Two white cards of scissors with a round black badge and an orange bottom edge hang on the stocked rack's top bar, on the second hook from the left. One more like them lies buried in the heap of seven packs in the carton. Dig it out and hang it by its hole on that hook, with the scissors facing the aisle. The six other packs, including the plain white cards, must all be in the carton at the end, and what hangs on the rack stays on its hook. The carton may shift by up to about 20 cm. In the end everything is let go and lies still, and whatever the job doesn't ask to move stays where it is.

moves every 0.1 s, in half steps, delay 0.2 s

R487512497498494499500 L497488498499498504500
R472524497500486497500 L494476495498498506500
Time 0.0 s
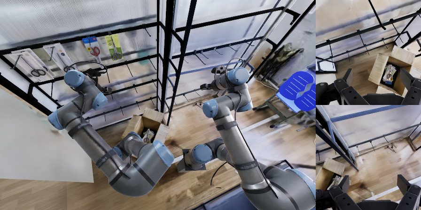C557 R587666391498587549600501502088 L410670385498589546600500504087

R438556493498468493491 L487454490496496512500
R413578489497454490491 L483442487495494516500
R390600486497444488483 L479422481493492522500
R384604484498440486491 L477412480493492525500
R379608483498438486484 L477400477494490528500
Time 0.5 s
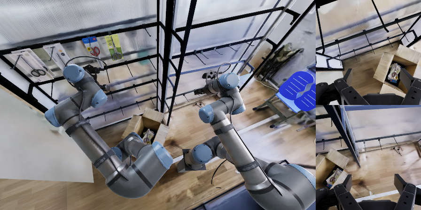C557 R572679390491588546596496528079 L407660383487589543599511508087

R381606485497438485492 L475396476497488528500
R381608485495440486484 L478390473499488527500
R379610483495438486491 L479390474499488527500
R379610483495438486484 L483392472501488526500
R379610483495438486492 L483392472501488526500
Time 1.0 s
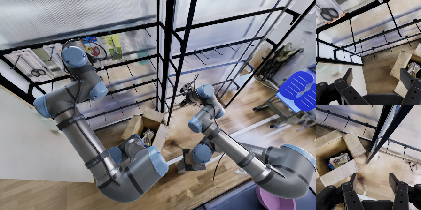C557 R545704386480591536570487570054 L402636377463585538593533516087

R379610483495438486485 L484392468503488525500
R382610483495438486492 L486392469505488524500
R382610483497438485484 L488392466507486523500
R382610483497438485491 L491392466509486522500
R382610483498438486484 L493394460510486523500
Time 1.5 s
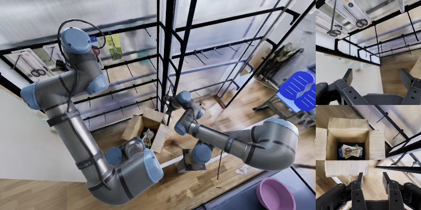C557 R517729382476595522526485595039 L398610370444575535583550526087

R382610483497438488492 L493394460509486522500
R381610485497440488487 L496394456511486521500
R382610483495440486494 L496394456511488521500
R391618485495440486490 L496398452513488520500
R398624485495440486495 L496398452513488520500
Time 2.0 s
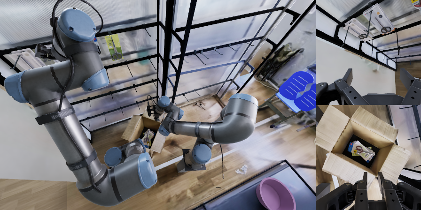C557 R490755379479598508476487596017 L397586360428560534569561539087

R413636486497444488491 L498404450515486517500
R421640485497446488500 L499408449515488517500
R440648487498450489492 L500424454513490513500
R448652488497452490500 L500432460510492513500
R466656489497456490493 L499452472507492508500
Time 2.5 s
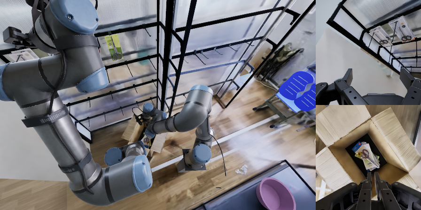C557 R470786375488599497436495576008 L396564349417546532556564552087

R474658491497460490500 L500462477505494506500
R484660491497462490500 L500482490
R489662492498464493500 L501492496
R490654493498466493500
R490646493498468493500
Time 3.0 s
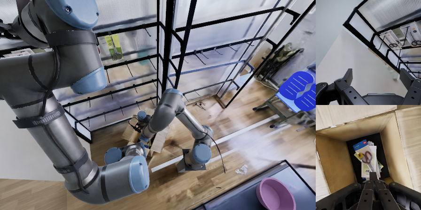C557 R464823373497600493414501552001 L396557344414541531551565557087

R492606494499476494500
R495574496500484497500
R498530499500494497500
R500514500
hold
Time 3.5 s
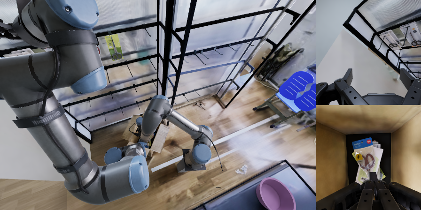C557 R463845372502600492407505536001 L396557344414541531551565557087

hold
hold
R497516508500502503500
R497532518502506504500
R497574538504516505500
R498604552505524506500
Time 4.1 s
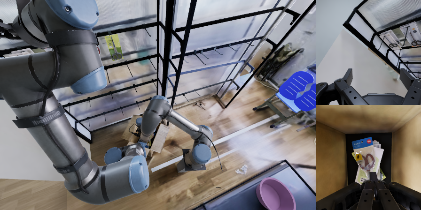C557 R463848373501600492407504537001 L396557344414541531551565557087

R499632564506528509500
R499638567506530509500
R500626553504524508500
R501608536504516505500
R501586516500508503500
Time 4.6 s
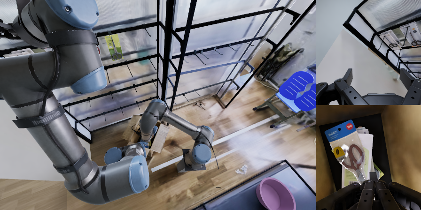C557 R461877387493600497418496556001 L396557344414541531551565557087

R500500500500500500500
R500500500
R459458521504500508500
R499508504
R504494501
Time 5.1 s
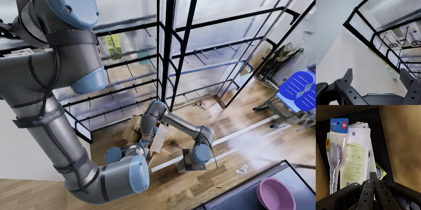C557 R461877386492600497418495557000 L396557344414541531551565557087

hold
hold
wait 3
R498500499502488501500
R498500496500476503500
R496502492502442504500
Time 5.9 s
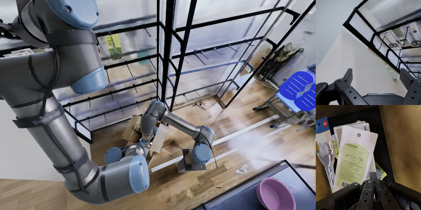C557 R462876386493600497417496555000 L396557344414541531551565557087

R495504486501420506500
R491506486503398510500
R486510482502392511500
R477514485503388515500
R469518484504388518500
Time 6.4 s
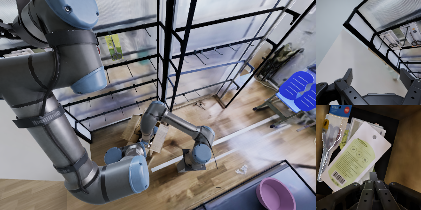C557 R459877384490599492401489495000 L396557344414541531551565557087

R465522486504398521500
R467524487504406521500
R472540494502430517500
R477554497499446514500
R488564499497472508500
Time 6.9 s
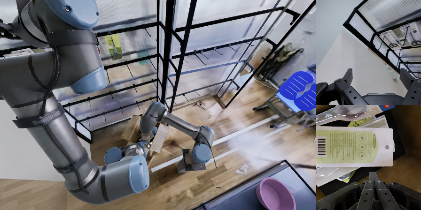C557 R451881381483597485437477426000 L396557344414541531551565557087

R498562499496488502500
R515548494496496495500
R524534491496494489500
R534516485495490486500
R537508485494490485500
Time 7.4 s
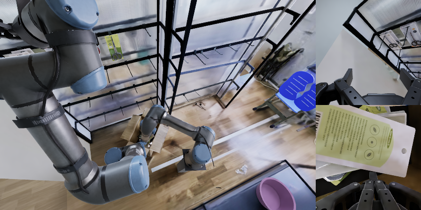C557 R451893381484597480448475418000 L396557344414541531551565557087

R535498484494490488500
R530492487496492489500
R528488489497492490500
R530488487497492490500
R530492487498492493500
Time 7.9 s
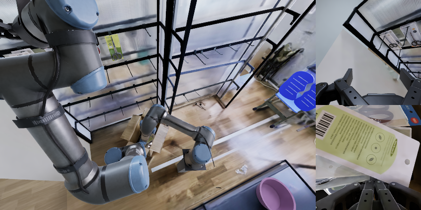C557 R459892377496597475452476416000 L396557344414541531551565557087

R530496487498494493500
R530498487498494493500
R530498487498496493500
R530498487496496495500
R531500489496496495500
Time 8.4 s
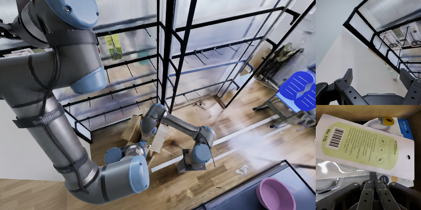C557 R466891374502596473455477414000 L396557344414541531551565557087

R528502489498496496500
R527506491499498494500
R516498495502510494500
R506488499503522492500
R495474504507552488514
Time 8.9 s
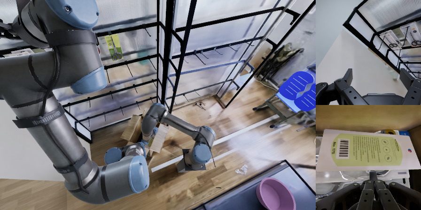C557 R471892373506596472454477414000 L396557344414541531551565557087

R487468507509574484500
R487472507510596477509
R488480506508604476500
R488486503508610473504
R488486503508610476506
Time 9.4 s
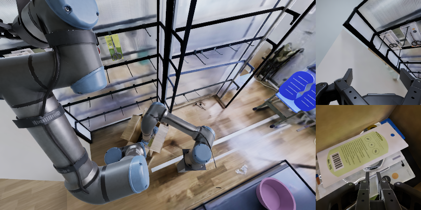C557 R469886374503597475407494463010 L396557344414541531551565557087

R488486503508604476511
R490488503507598478500
R493490502505570484507
R496494502503548490500
R497496500501520496500
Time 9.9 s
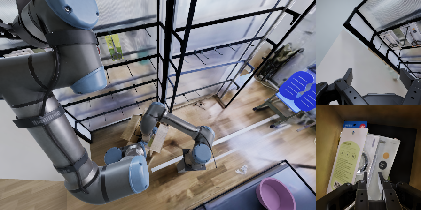C557 R467884375503598478406510533021 L396557344414541531551565557087

R498498499500510497500
hold
hold
hold
R488506499499498504513
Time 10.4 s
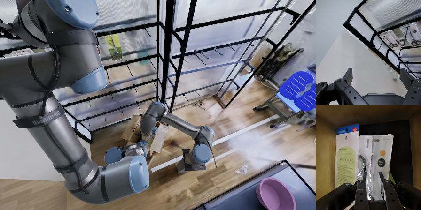C557 R467883375503598478410512541023 L396557344414541531551565557087

R481514495497496508513
R474524491493494512533
R474530488493494512521
R479532491493494512529
R482532494493496510516
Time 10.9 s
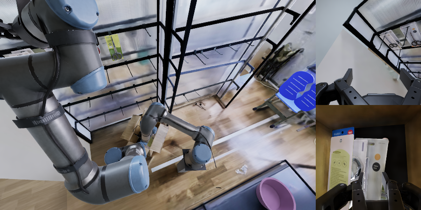C557 R462886374497597475408507538049 L396557344414541531551565557087

R492532497494498505512
R497530498493500502500
R509526494494500495509
R516524489493500492506
R521522486493500490511
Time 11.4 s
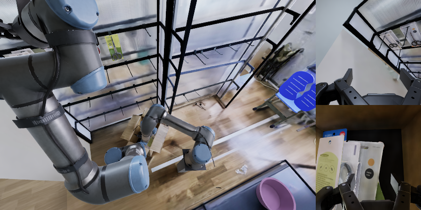C557 R459892373493595470407504536069 L396557344414541531551565557087

R522522484493500490506
R518518486493500492509
R516514489495500494500
R510496493501502496500
R510478497505504496500
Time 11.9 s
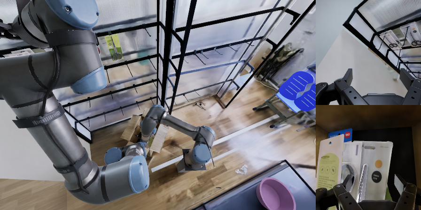C557 R463896370499594466407512536083 L396557344414541531551565557087

R510466500508508496485
R509466502507510498485
R513474503506514495467
R518482503505514494481
R519486505505514494464
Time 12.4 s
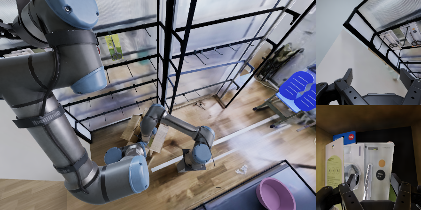C557 R465889370500596470411513543061 L396557344414541531551565557087

R520486503505512494479
R518488503505512494472
R513490503504510495487
R506496502501504498490
hold
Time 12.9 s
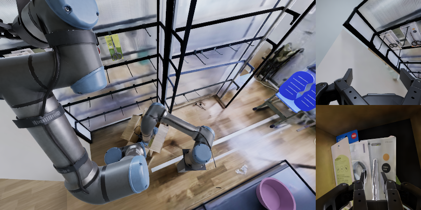C557 R469887371502596473416516551022 L396557344414541531551565557087

hold
hold
hold
R497506513503490502492
R494512528505480504492
R490520543506470505482
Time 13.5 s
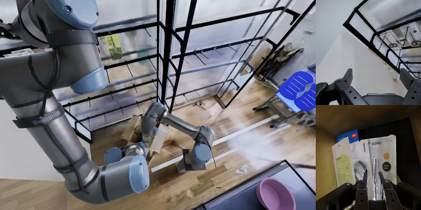C557 R469887372502596474415515551021 L396557344414541531551565557087

R490524546506466505489
R493526532505474504487
R498526516503484502500
R503526502500494500500
R503526502500494500500
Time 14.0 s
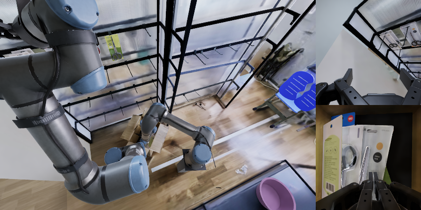C557 R466891380503598478406510533001 L396557344414541531551565557087

R503522500
R504518498
R504512498
R503508500
R499504502502498501500
